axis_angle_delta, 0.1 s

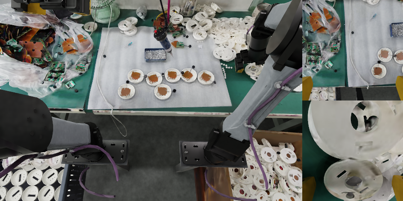R 341 -406 238, -1 -39 -92, -9 -92 39, 83. L 279 228 523, 48 -2 -88, -2 -100 1, 93. Camera -85 9 768, 45 1 -89, 2 -100 0

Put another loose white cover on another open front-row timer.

right position: 0.0 0.0 0.0; gripper: 5.6
left position: 0.0 0.0 0.0
